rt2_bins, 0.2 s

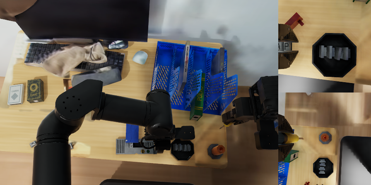R 363 -244 239, 0 0 -100, -7 100 0, 22. L 296 -13 26, 0 0 -100, -100 -8 0, 19. Camera 148 61 1071, 34 2 -94, 6 -100 0

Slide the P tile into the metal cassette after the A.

0 128 128 128 128 128 128 255 128 129 128 128 128 128 255
